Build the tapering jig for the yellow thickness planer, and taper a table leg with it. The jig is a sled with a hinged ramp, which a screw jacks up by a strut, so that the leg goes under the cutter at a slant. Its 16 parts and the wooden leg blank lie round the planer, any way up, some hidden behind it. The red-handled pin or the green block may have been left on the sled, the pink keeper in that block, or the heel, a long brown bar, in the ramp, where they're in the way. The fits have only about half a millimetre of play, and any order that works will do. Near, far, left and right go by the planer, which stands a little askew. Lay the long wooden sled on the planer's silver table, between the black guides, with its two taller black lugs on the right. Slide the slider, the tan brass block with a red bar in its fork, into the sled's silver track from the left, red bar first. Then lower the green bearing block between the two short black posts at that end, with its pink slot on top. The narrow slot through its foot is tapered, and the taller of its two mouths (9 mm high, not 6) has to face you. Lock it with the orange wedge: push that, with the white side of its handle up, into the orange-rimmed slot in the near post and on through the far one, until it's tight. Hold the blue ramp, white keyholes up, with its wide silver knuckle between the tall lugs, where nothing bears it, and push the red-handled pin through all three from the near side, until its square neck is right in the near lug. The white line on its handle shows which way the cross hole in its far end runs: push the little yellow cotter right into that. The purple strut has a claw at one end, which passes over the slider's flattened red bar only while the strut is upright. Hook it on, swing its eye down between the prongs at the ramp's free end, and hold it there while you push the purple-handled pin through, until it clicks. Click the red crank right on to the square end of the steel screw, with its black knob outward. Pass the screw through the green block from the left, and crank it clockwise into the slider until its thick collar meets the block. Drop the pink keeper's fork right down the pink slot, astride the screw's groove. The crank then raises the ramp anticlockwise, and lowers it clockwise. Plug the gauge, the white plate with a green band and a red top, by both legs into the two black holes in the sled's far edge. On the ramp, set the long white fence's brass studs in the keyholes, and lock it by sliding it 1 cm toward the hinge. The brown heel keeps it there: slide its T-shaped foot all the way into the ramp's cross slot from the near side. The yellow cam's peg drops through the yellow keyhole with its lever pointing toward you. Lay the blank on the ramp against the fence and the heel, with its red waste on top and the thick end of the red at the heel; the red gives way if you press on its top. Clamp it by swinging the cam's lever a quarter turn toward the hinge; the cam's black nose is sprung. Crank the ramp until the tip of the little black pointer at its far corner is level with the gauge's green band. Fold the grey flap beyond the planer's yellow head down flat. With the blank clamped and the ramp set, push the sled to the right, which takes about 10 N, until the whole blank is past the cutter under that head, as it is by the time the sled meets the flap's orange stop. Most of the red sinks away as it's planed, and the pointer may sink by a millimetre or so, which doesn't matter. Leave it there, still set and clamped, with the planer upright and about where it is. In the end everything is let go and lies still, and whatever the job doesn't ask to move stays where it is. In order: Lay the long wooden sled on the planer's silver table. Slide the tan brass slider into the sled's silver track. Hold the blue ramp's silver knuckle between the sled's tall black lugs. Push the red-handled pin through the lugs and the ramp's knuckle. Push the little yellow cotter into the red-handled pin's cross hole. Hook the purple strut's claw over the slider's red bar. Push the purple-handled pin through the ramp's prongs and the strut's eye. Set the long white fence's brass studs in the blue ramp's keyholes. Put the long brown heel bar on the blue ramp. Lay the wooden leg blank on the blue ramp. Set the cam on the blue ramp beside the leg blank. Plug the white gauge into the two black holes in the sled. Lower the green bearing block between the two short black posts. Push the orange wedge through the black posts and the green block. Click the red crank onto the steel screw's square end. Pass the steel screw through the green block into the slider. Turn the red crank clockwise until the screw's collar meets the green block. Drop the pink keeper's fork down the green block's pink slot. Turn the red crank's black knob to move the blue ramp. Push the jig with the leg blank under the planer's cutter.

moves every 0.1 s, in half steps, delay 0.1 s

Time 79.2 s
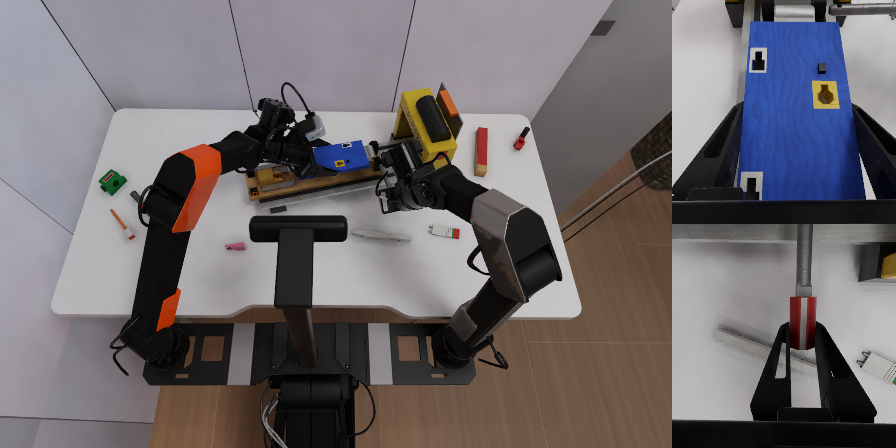C562 R539700373489589544597500524018 L507699400583553518523497403076

hold
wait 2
L507500500
L513502501
L517502503
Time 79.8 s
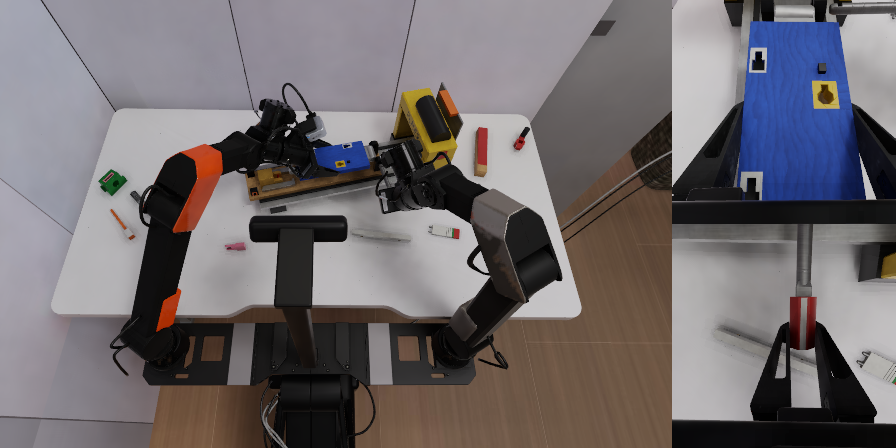C562 R539700373489589544597500524018 L508699400583553518523497403076

L512502504
L512502504
L512502504
L511502502
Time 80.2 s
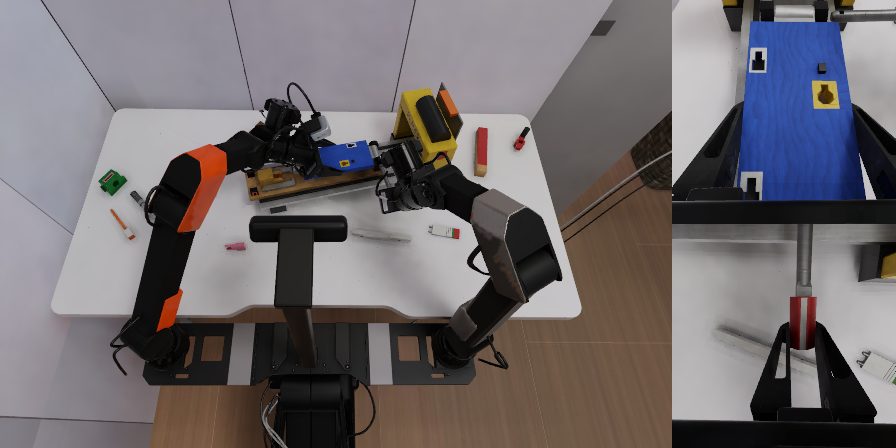C562 R539700373489589544597500524018 L510699401583553518523497403076

L506502501
hold
hold
hold
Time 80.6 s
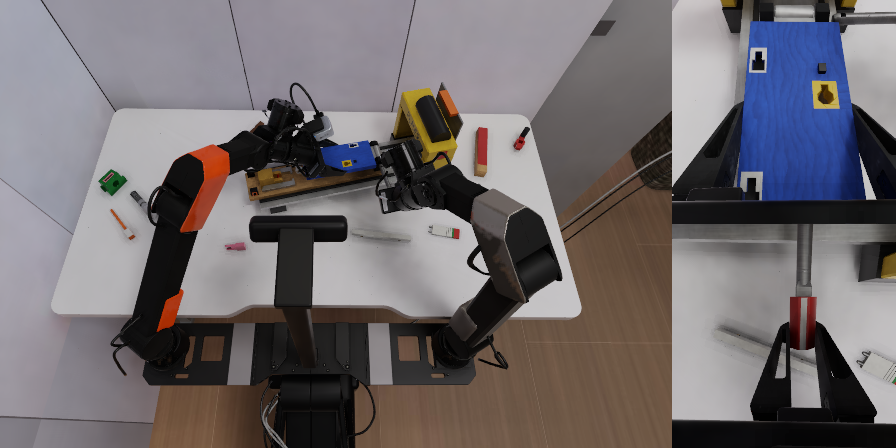C562 R539700373489589544597500524018 L511700401583553518523497403076

hold
R499500498500502500490 L499496498
R498502494503504500490 L499498496497498500490
R498502501 L499498496
R499500508 L500496497
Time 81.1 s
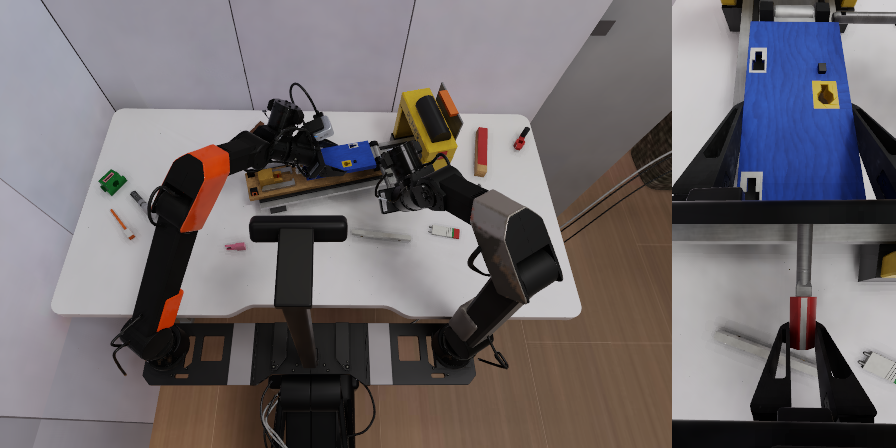C562 R539701373490589545597500523018 L511700400583553518524496403076

R500498510 L500494500
R497500509 L500494500
R497502509 L500494500
R498502514
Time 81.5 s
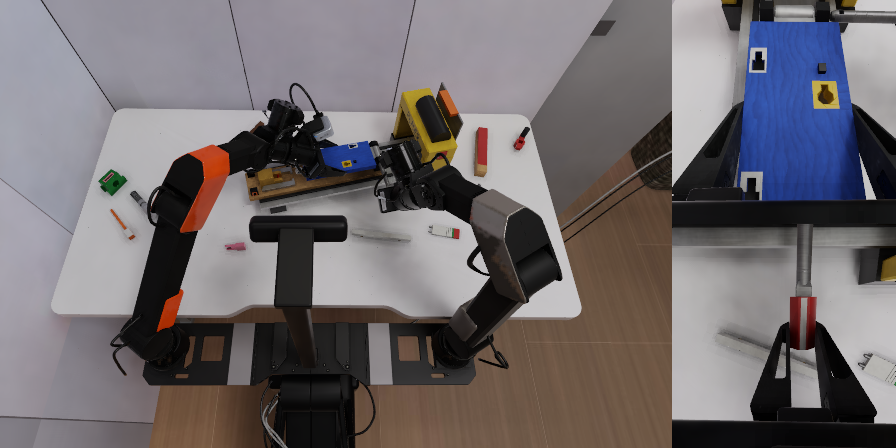C562 R539700374489588546597500523018 L511700400583553518524496403076

R499502516
R498502511
R497500507
hold
